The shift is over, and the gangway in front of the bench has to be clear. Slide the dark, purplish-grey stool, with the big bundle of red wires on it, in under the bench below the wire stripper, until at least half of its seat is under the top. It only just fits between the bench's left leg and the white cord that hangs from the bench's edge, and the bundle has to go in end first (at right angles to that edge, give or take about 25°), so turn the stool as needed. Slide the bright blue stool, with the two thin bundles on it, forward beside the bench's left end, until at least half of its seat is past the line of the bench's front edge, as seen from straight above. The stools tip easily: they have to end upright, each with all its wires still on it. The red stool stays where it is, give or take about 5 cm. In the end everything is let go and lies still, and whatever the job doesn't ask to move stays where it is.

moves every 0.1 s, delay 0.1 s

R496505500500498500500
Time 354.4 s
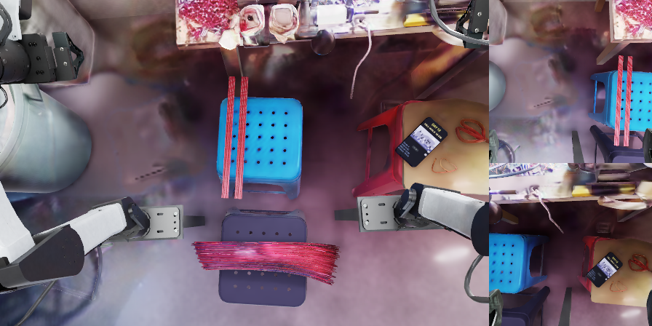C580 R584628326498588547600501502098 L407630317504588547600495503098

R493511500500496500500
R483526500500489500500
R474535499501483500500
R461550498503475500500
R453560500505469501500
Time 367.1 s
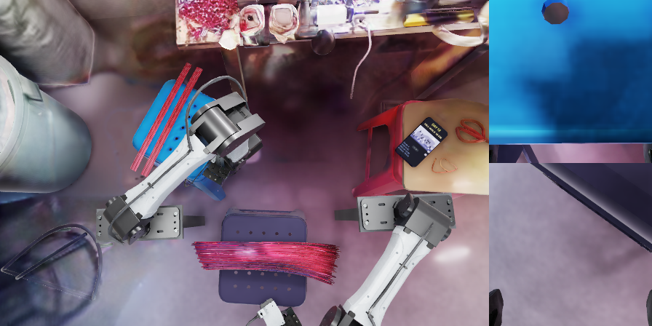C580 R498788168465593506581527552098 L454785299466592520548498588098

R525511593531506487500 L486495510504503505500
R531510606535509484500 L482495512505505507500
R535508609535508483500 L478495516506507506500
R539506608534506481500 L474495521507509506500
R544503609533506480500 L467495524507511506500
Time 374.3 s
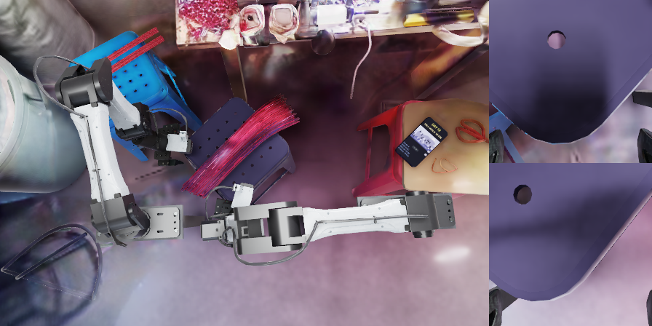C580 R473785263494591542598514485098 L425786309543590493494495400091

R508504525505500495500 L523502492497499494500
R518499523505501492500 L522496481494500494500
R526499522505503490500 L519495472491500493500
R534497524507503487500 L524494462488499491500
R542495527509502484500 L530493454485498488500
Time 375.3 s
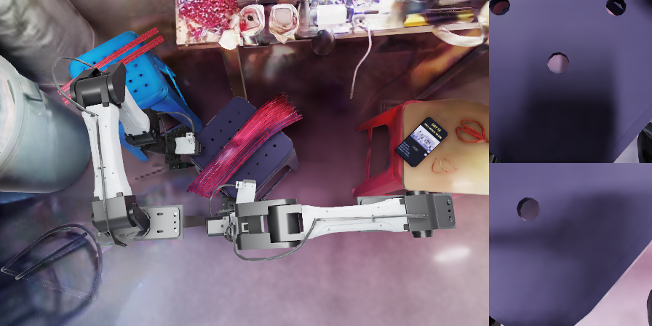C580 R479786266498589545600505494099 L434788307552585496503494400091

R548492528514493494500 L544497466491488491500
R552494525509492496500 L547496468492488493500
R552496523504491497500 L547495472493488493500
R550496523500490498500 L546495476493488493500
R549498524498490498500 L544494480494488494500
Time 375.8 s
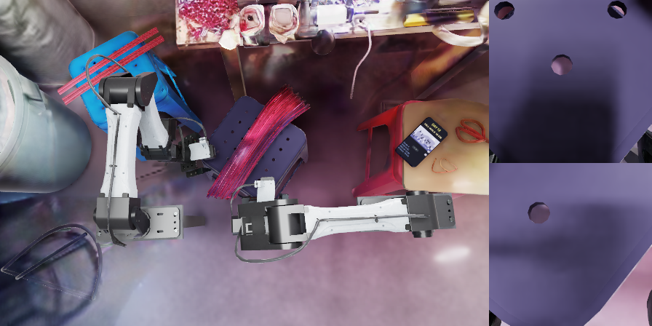C580 R496786269496588548600501508099 L447789302555583504516494402091

R552500525497490497500 L544494486496488494500
R556502526498489496500 L544493491497488495500
R552500526498488496500 L546493499500489494500
R548499526499488497500 L549492506502489492500
R543498527499486498500 L553488516504488491500
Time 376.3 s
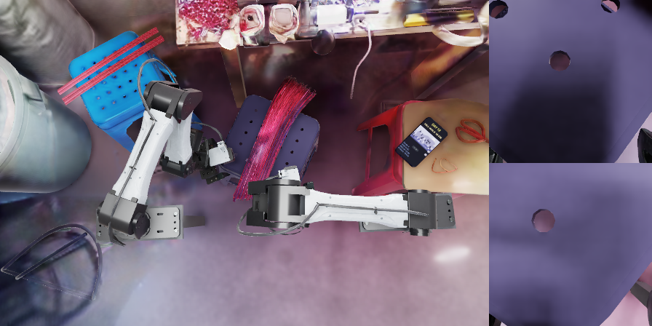C580 R516785275492592538597499522099 L462789298554584508528491404091

R539497527499485498500 L557483523506488490500
R536496530499483498500 L559481526507488490500
R533495531500482498500 L561479528507487491500
R527495536501480499500 L562478530508487491500
R522494540503478500500 L562476533508486491500
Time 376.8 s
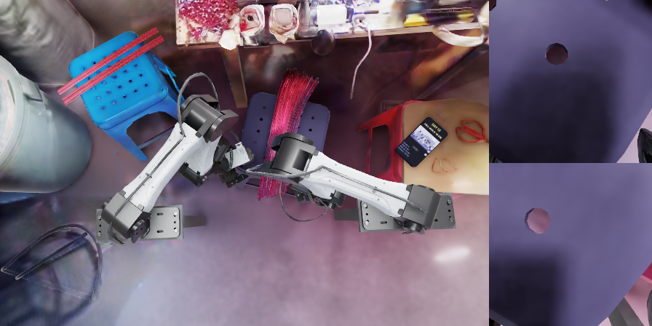C580 R535785283491596527593497538099 L476790296552584512539489409091

R512492553508479503500 L559476534508486491500
R504489565513479505500 L558476537509486491500
R497487571518482507500 L550476541510486492500
R491485577523485509500 L543477544511486493500
R484483577525489511500 L535473553513483493493
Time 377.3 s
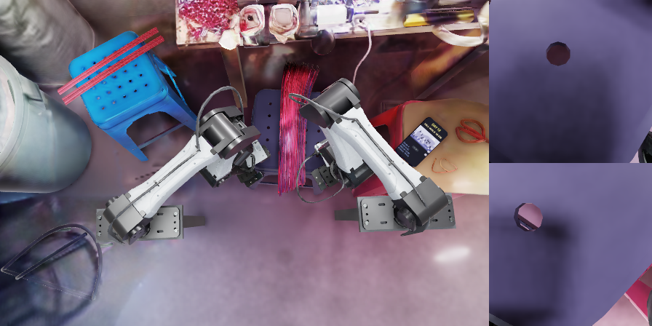C580 R549786293491598519585498553099 L488791298548586518550490414091

R479481576526492513500 L529470561516479492493
R476481568525495512500 L526469554516483492500
R473481561523497511500 L524469550516486492500
R472481556522498511500 L523468547516489491500
R472481554521500511500 L523468546516490491500
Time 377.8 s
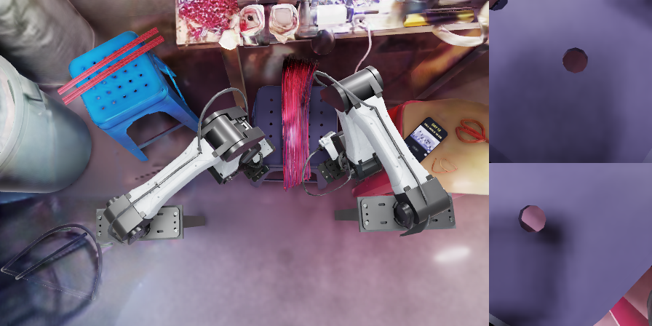C580 R552786298487597522580497559099 L490791302545586522558491419085

R472482553521500511500 L523468546516490491500
R472482553521501512500 L524468546516490491500
R473482552520501511500 L523469545517491491500
R475482548519501511500 L524470542516492491500
R478482542517501510500 L524472536514495490500
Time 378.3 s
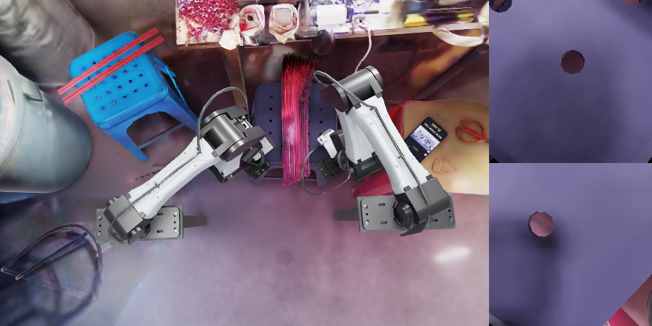C580 R550786302486595526580495560099 L490790305542587527562494422084

R480483536514501509500 L523475529512497490500
R482484530512501508500 L522478523510499489500
R484485526510500508500 L521481518508501490500
R486487521509500507500 L521482513507502490500
R488489517508500506500 L520484510506503491500
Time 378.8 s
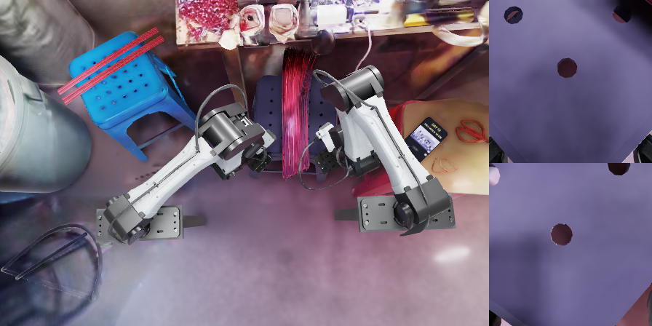C580 R548784308483593534581494559099 L491787311541584535567499426084

R490491514506500505500 L519486506505504492500
R491492512505499504500 L518487505505504492500
R492494510505499503500 L517488504504504493500
R493494509504499503500 L515489504504504493500
R494495507503499503500 L514490504504503494500
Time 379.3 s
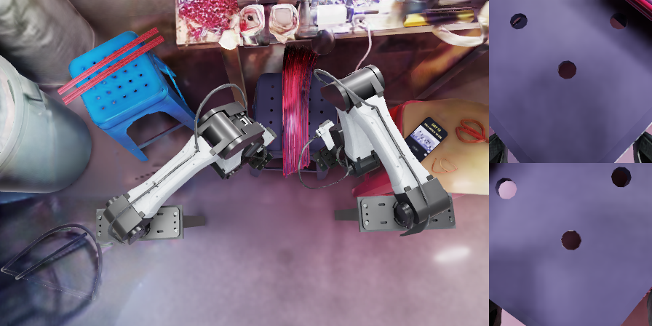C580 R547783310481591537581493558099 L492786313542583538568499427085

R495497505 L513491502503504495500
R496499502 L510493501502503496500
R496499502 L510494500502503496500
R497499502 L509494500502503497500
R497499502 L510494500502503496500
R496499502 L509494500502503497500
R496499501 L509494500502503497500
R497499501 L509494500502503497500
R497499502 L509494500502503497500
R497499502 L509494500502503496500
R497499502 L509494500502503497500
R497499502 L509494500502503497500
R496498506502498502500 L510493506503503496500
R496498509503497504500 L510491512504503496500
R495495519505496505500 L510491519504504496500
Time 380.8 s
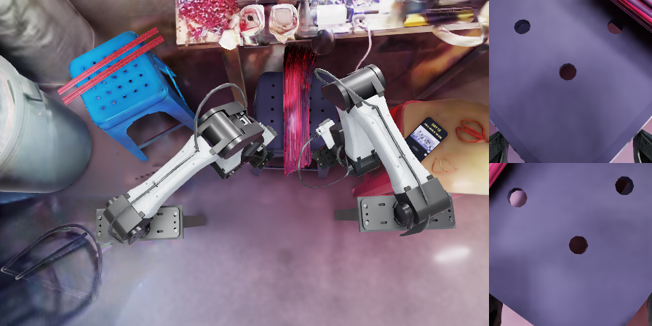C580 R547782311480590539581493558099 L493785314544581539568499427085

R494493527507495506500 L510492524503504497500
R495493533508494505500 L509494530502503499500
R497494536507493504500 L507496532
R499495538507495504494 L503500533499502502500
R500497538506497504494 L499506530497502503500
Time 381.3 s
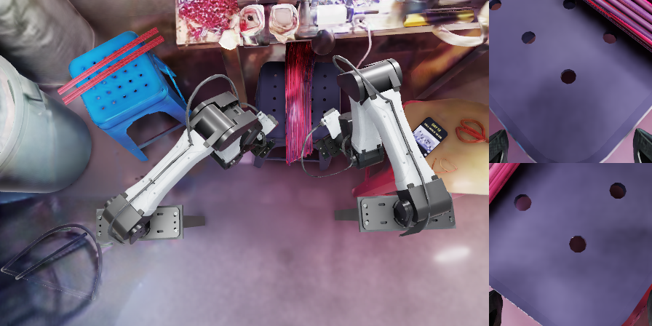C580 R548781322475586546583494556098 L495782326547577543567499426085

R501499533505500505490 L494512526495501505500
R503501529503504505493 L480529515489500510500
R508502530503509504490 L454560494479498519500
R513502535503513503491 L438584482472496525500
R515502540503517502489 L437592477469496527500
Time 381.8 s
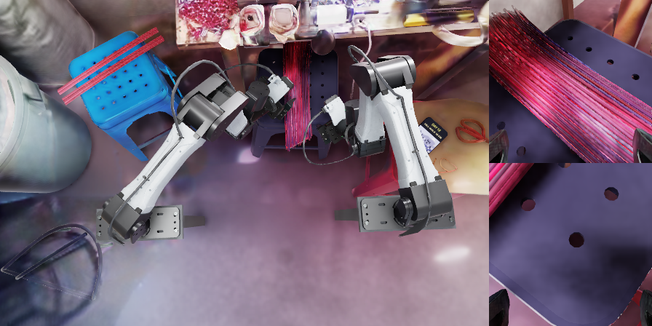C580 R547780334469580552582496557088 L511762355562555556565504424084

R517503543503519502492 L442595474469496526500
R518504545502521500491 L444597472468496525500
R520504546502522499494 L443603470467496525500
R521506540500521497494 L441607465466496525500
R500500500500500500500 L500500500500500500500
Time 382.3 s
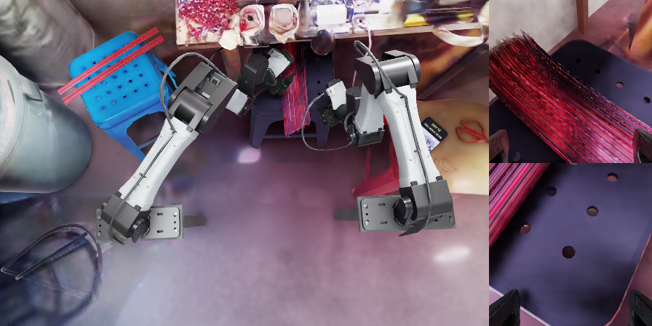C580 R545774350465568564587499550073 L511757373561553559566507426084

R500500500500500500500 L500500500
R503517465491496497500 L497509494497500502500
R510537462484499495500 L490530489491498506500
R512544461481500493500 L490530490491498507500
R513548459479501492500 L490530490491498507500
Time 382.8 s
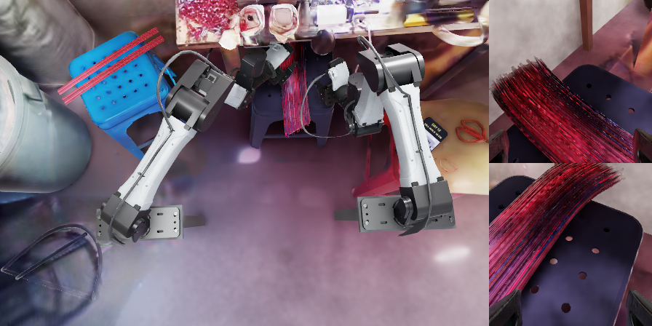C580 R542761363460550577588495548071 L512750378564545563566509426084

R513550458479501492500 L490530490491498507500
R514550458478502492500 L490530490491498507500
R514549460479502492500 L490530490491498507500
R513547463480502492500 L490529490491498506500
R511542468482501493500 L490529490491498506500
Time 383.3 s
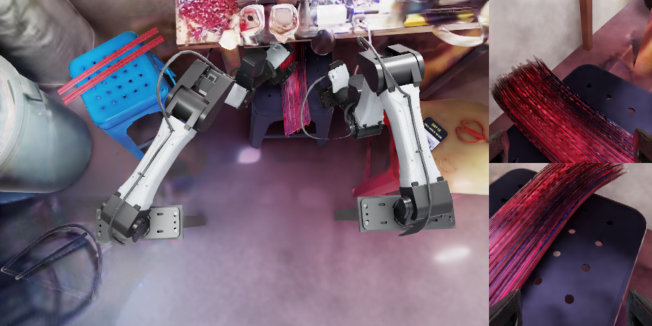C580 R542763360461553575587496548071 L512750378563546562566509426084

R508532476485501495500 L490528489492498506500
R505521484489501497500 L490528489492499506500
R503513490493500498500 L490527488492499505500
R502509493495500499500 L491527488492500505500
R501505496497500500500 L491526487492500504500
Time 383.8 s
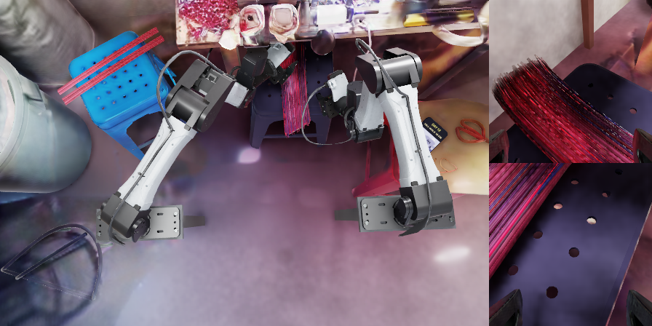C580 R545771354465564569588497548071 L512750378563547563567509426084

R499503497 L491525488493500504500
L492522489494500503500
L493519490495500503500
L494514493497500502500
L496508496
